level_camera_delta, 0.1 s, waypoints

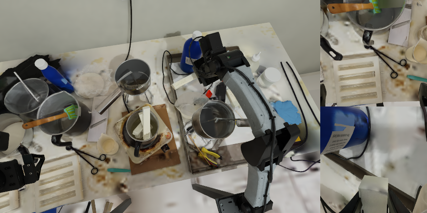R 169 627 393, -9 90 42, 47 41 -78, 26. L -363 484 28, -8 89 46, 98 -1 19, 98. Camera 794, 1 93 36, 100 -1 0

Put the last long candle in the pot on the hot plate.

R470440460521487486474 L500500499500500500501
